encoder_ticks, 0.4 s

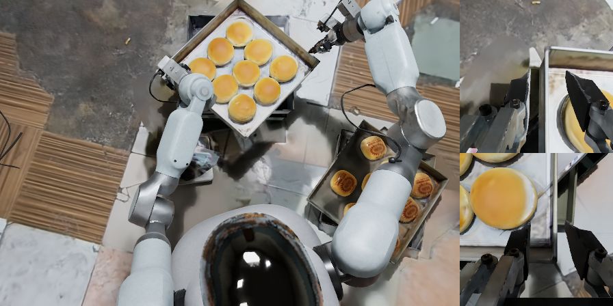R joints 4 41 -30 40 23 -40 -65, 631 -450 337, 27 33 -90, 50 -85 -17, 32. L joints 18 -91 8 -67 -73 17 -74, 694 57 338, 63 21 -75, 49 -85 17, 31. Camera 123 14 1481, 20 -6 -98, -29 -96 0
2096,2520,1704,2500,2311,1590,1313,32,2257,1014,2142,1285,1212,2244,1203,31

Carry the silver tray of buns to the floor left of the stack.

2107,2535,1691,2477,2301,1596,1297,31,2224,1032,2188,1306,1149,2209,1201,31
